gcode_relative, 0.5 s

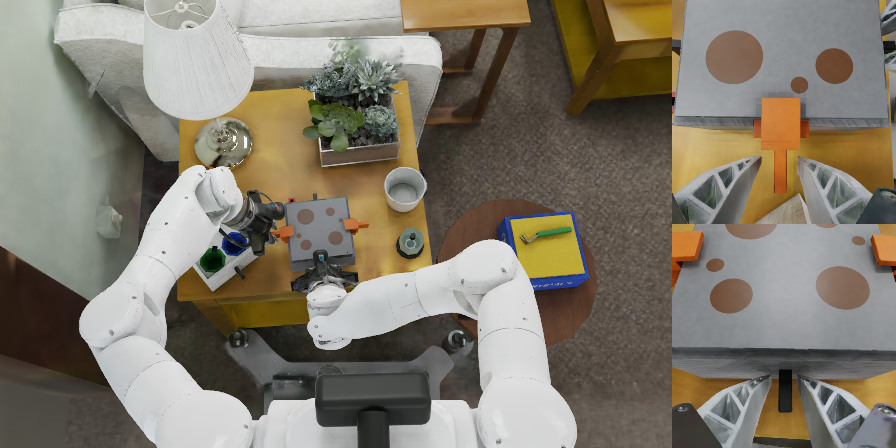R 393 56 41, 57 5 -82, 8 -100 0, 27. L 480 169 71, 4 -35 -94, -100 -9 0, 27. Camera -11 26 1423, 35 0 -94, -4 -100 -1

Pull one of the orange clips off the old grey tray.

T1 G91 G1 X-0.2 Y-0.5 Z-0.6 A-0.1 B-0.3 C-0.1 S0.0
T2 G91 G1 X-1.1 Y0.2 Z-1.8 A0.2 B0.5 C0.0 S0.0
